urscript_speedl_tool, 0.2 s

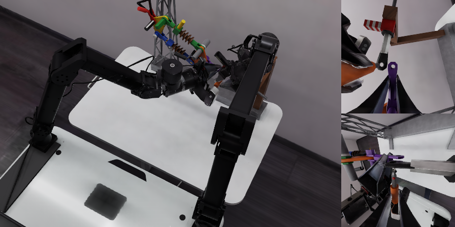R 151 919 759, -52 80 30, 67 61 -42, 14. L 151 940 833, 87 10 48, -16 98 8, 15. Camera 1233, 0 82 57, 100 0 0

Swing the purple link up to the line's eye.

speedl(in_tool([0.000, 0.000, 0.000, 0.00, 0.00, 0.00]), a=5) # right
rq_move(255) # right
speedl(in_tool([0.004, -0.012, 0.003, 0.00, 0.00, 0.00]), a=5) # left
rq_move(255) # left
